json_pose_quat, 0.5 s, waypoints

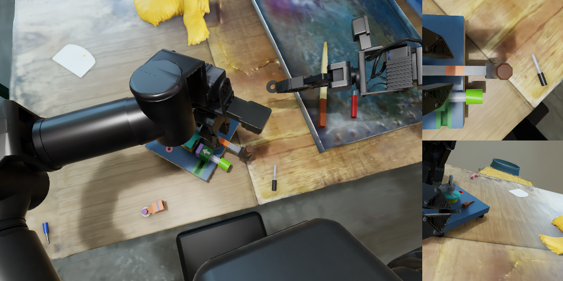R 442 -225 170, 31 82 -49, 18 -55 -81, 6. L 364 -35 114, -13 -13 -98, -72 69 1, 37. Camera 170 38 709, 31 -8 -95, -25 -97 0
{"right": {"position": [0.442, -0.225, 0.170], "rotation": [0.472, -0.862, -0.004, -0.183], "gripper": 0.006}, "left": {"position": [0.364, -0.035, 0.114], "rotation": [0.088, 0.392, -0.915, 0.033], "gripper": 0.037}}

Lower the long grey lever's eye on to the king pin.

{"right": {"rotation": [0.472, -0.862, -0.003, -0.184], "gripper": 0.000}, "left": {"position": [0.363, -0.033, 0.130], "rotation": [0.089, 0.392, -0.915, 0.034]}}
